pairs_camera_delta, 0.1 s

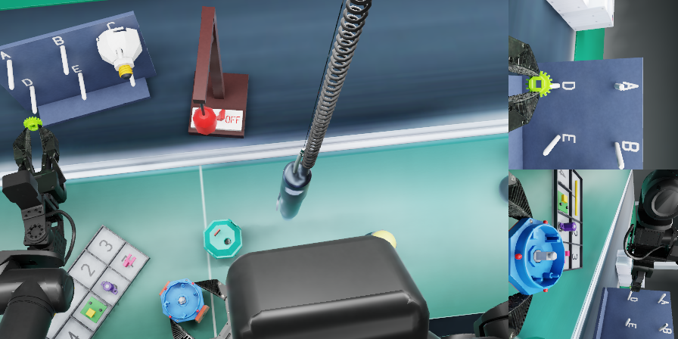R -146 257 1145, -80 -44 40, 56 -80 23, 79. L -441 -77 1156, -27 -83 49, 96 -27 8, 19. Camera 1217, 0 -29 -96

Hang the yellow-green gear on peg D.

R: position x=+0 y=+0 z=+0 grip=-13 | L: position x=-1 y=-7 z=+4 rotation rx=+0.0 ry=+0.2 rz=-0.1 grip=-7
